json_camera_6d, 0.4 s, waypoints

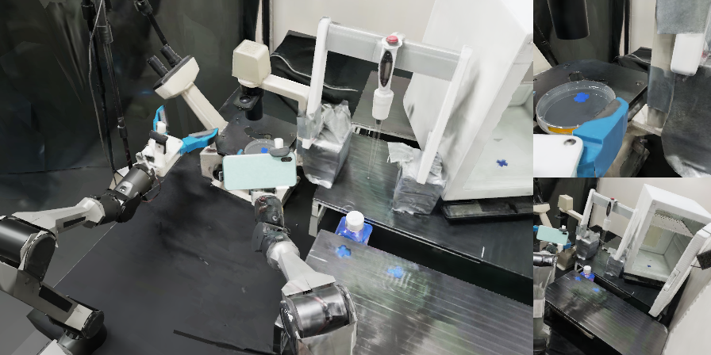R -10 -54 1138, 0 -64 77, 100 0 0, 89. Camera 1014, 0 -66 -75
{"arm": {"position": [-0.010, -0.054, 1.138], "rotation": [-0.004, -0.772, -0.635, 1.000, -0.002, -0.003], "gripper": 0.089}}

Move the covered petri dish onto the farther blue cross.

{"arm": {"position": [-0.010, -0.058, 1.125], "rotation": [-0.007, -0.766, -0.643, 1.000, -0.002, -0.008], "gripper": 0.085}}
